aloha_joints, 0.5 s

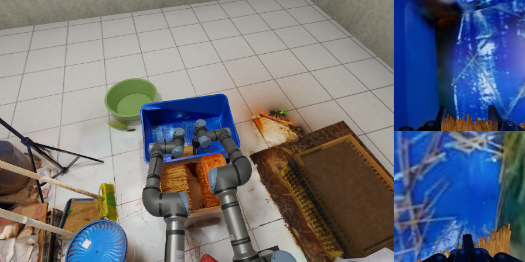R joints 89 -8 33 -103 -77 99, 823 -136 43, -20 23 -95, -95 18 24, 0. L joints -104 -182 -13 -86 103 -95, 816 31 45, -11 25 -96, 97 -16 -16, 53. Camera 63 51 1509, 54 -15 -83, -27 -96 0
[-1.807, -3.172, -0.219, -1.497, 1.793, -1.651, 0.61, 1.547, -0.131, 0.569, -1.798, -1.350, 1.722, 0.00]

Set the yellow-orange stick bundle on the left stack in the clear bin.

[-1.815, -3.128, -0.261, -1.500, 1.786, -1.651, 0.61, 1.554, -0.163, 0.587, -1.784, -1.342, 1.725, 0.00]
